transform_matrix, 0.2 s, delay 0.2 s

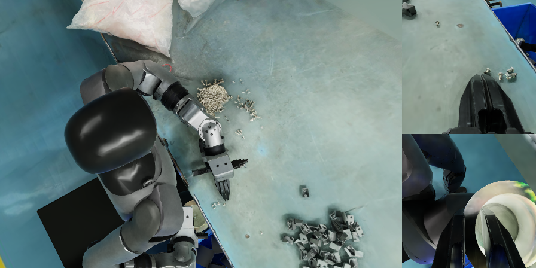R 30 -136 -59, 31 60 -74, 88 -47 -1, 13. L 134 -153 10, -24 -88 -42, -97 25 1, 0. Camera 39 -204 1212, 9 17 -98, 87 -48 0
right matrix: 0.352 0.884 0.307 0.030 0.653 -0.467 0.596 -0.136 0.670 -0.010 -0.742 -0.059; gripper: 0.013
left matrix: -0.096 -0.967 -0.236 0.134 -0.406 0.254 -0.878 -0.153 0.909 0.012 -0.417 0.010; gripper: 0.000

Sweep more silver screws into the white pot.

right matrix: 0.350 0.886 0.304 0.030 0.654 -0.464 0.598 -0.137 0.671 -0.011 -0.742 -0.059; gripper: 0.000
left matrix: -0.105 -0.965 -0.239 0.085 -0.412 0.261 -0.873 -0.154 0.905 0.006 -0.425 0.007
